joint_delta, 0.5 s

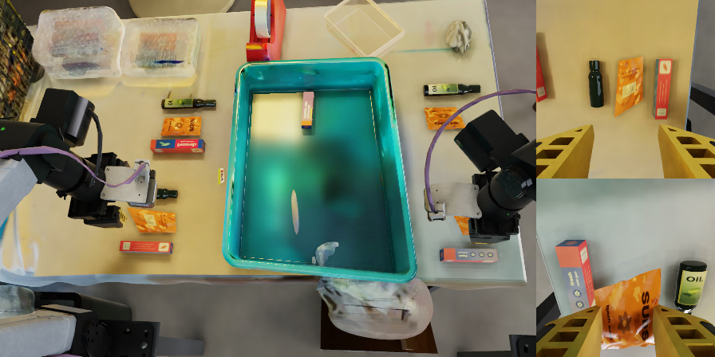R joints 33 92 57 -54 -4 -56, 217 -245 55, -3 6 -100, 100 -2 -3, 34. L joints -7 80 61 -69 11 83, 227 339 122, 0 -19 -98, -100 1 0, 48. Camera -1 0 846, 34 12 -93, 4 -99 -12

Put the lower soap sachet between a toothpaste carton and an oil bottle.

R487501457576477470497 L500504521473490501502
